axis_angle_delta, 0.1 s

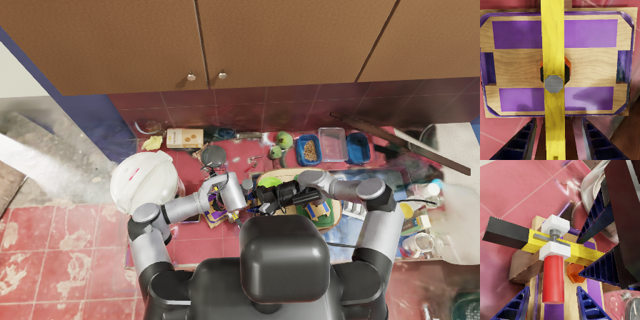R 339 18 121, -10 85 -52, 73 41 55, 43. L 358 91 107, 20 10 -97, 49 -87 1, 42. Camera 8 49 1307, 41 -2 -91, -5 -100 -1

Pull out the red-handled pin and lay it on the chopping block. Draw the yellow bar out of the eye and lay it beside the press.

right position: -0.1 0.8 -0.4; rotation: 0.62 0.71 -0.32 0.3; gripper: 3.7
left position: 0.2 0.4 -0.8; rotation: 0.97 -0.20 0.10 0.5; gripper: 3.7
